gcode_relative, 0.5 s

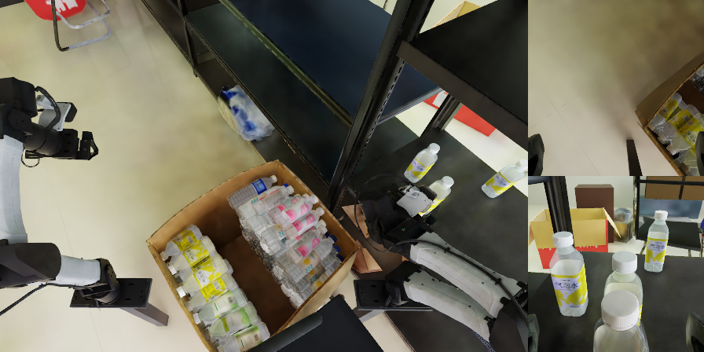R 216 -457 185, 62 -78 -11, -78 -62 1, 91. L 274 446 304, 46 1 -89, 0 -100 -2, 98. Camera -194 -25 914, 54 0 -84, 1 -100 1

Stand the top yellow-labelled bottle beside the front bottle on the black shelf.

T1 G91 G1 X0.2 Y0.3 Z-0.3 A0.1 B0.0 C-0.1 S91.6
